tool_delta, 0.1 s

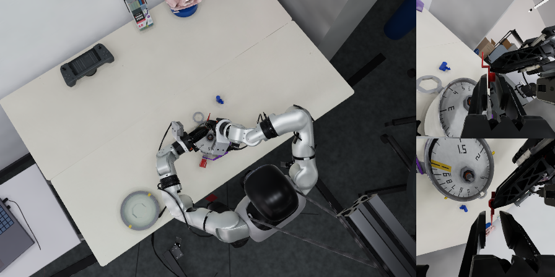R -2 1250 301, -48 81 35, -86 -51 0, 22. L -19 1265 287, 82 0 58, 41 -70 -58, 12. Camera 1440, -1 98 20, 100 1 0

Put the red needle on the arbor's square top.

R500501506500500499496 L500500500500500500489
